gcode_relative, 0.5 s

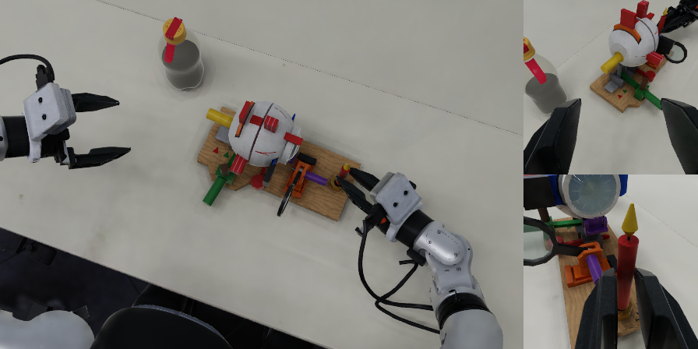R 337 -96 69, 41 88 -25, 91 -42 1, 11. L 277 200 178, 50 -75 -43, -83 -56 2, 58. Camera 84 -55 941, 24 8 -97, 31 -95 0

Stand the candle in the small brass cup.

T1 G91 G1 X-0.7 Y0.3 Z-3.0 A0.0 B0.0 C0.0 S0.0
T2 G91 G1 X0.0 Y0.0 Z0.0 A0.0 B0.0 C0.0 S58.0
